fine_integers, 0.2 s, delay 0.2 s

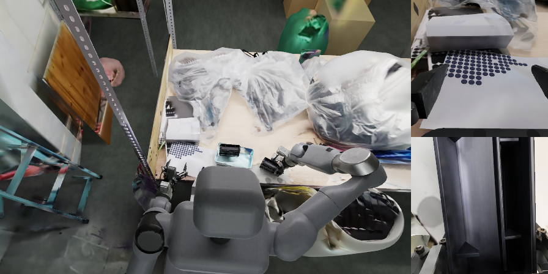R 446 -346 16, 8 15 -99, 90 -44 1, 43. L 416 220 120, 95 -13 -28, -14 -99 -2, 88. Camera -125 46 1282, 52 3 -85, 7 -100 2
44552,-34638,1613,-25866,-16087,-2284,4278,41566,21967,11978,24488,-1909,18403,8820

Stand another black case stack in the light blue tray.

44509,-34497,5922,-25870,-16088,-2271,0,41566,21966,11979,24488,-1909,18403,8820
